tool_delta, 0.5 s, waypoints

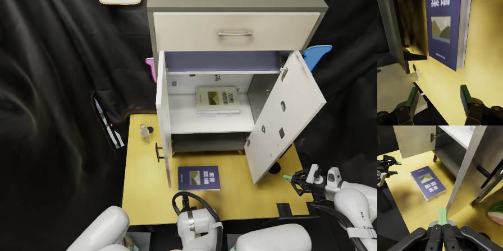R 474 993 367, -67 58 47, 48 -14 86, 0. L 10 1302 360, -12 55 83, 5 83 -55, 69. Camera 1443, 2 84 54, 100 -3 0

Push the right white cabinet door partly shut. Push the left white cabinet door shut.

R465556579505516503500 L376457469526494491499
